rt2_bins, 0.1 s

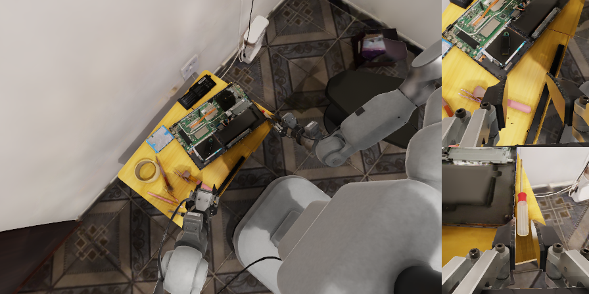R 324 -297 19, 76 -12 -64, -15 -99 1, 19. L 329 85 199, 31 -53 -79, -87 -50 0, 38. Camera 287 71 965, 12 -14 -98, -76 -65 0

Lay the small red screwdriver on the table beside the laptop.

0 124 129 134 128 128 128 205 128 128 128 128 128 128 159
